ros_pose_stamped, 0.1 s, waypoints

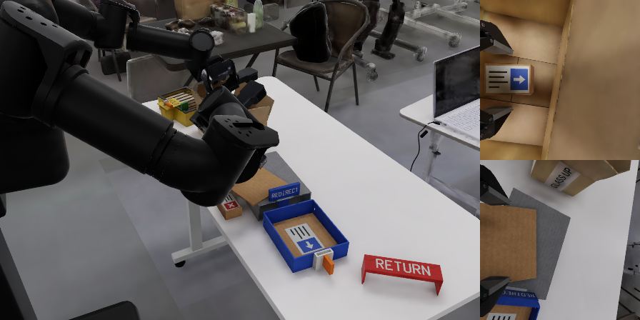R 454 -16 129, 51 15 -85, 29 -96 0, 92. L 523 278 45, 17 4 -98, 24 -97 0, 72. Camera 39 -869 761, 34 75 -56, 91 -42 0
right_pose: {position: {x: 0.4542, y: -0.0163, z: 0.1291}, orientation: {x: -0.951, y: -0.139, z: -0.275, w: 0.040}}
right_gripper: {position: 0.0916}
left_pose: {position: {x: 0.5233, y: 0.2776, z: 0.0450}, orientation: {x: -0.989, y: -0.121, z: -0.087, w: 0.009}}
left_gripper: {position: 0.0719}

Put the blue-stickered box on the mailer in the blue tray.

right_pose: {position: {x: 0.4542, y: -0.0164, z: 0.1290}, orientation: {x: -0.951, y: -0.138, z: -0.275, w: 0.040}}
right_gripper: {position: 0.0913}
left_pose: {position: {x: 0.5242, y: 0.2786, z: 0.0299}, orientation: {x: -0.989, y: -0.121, z: -0.085, w: 0.011}}
left_gripper: {position: 0.0707}
